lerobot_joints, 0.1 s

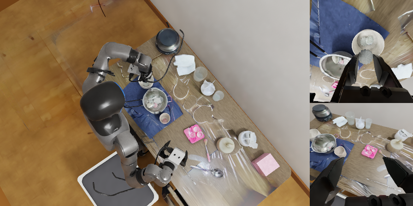R joints 13 -35 -69 -50 13 75 84, 163 -273 205, 75 32 -58, 37 -93 -3, 82. L joints -108 50 -100 3 78 -74 5, 258 104 99, -1 -1 -100, 83 56 -1, 30. Camera 81 -214 1182, 12 17 -98, 80 -60 0
{"right_j1.pos": 13.0, "right_j2.pos": -35.1, "right_j3.pos": -69.2, "right_j4.pos": -49.5, "right_j5.pos": 13.4, "right_j6.pos": 75.4, "right_j7.pos": 83.7, "right_grip.pos": 100, "left_j1.pos": -108.5, "left_j2.pos": 49.8, "left_j3.pos": -100.0, "left_j4.pos": 2.7, "left_j5.pos": 78.2, "left_j6.pos": -74.1, "left_j7.pos": 4.7, "left_grip.pos": 37}

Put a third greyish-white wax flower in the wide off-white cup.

{"right_j1.pos": 13.0, "right_j2.pos": -35.1, "right_j3.pos": -69.2, "right_j4.pos": -49.5, "right_j5.pos": 13.4, "right_j6.pos": 75.4, "right_j7.pos": 83.7, "right_grip.pos": 100, "left_j1.pos": -102.3, "left_j2.pos": 49.0, "left_j3.pos": -101.7, "left_j4.pos": 4.6, "left_j5.pos": 82.3, "left_j6.pos": -69.2, "left_j7.pos": 4.5, "left_grip.pos": 23}
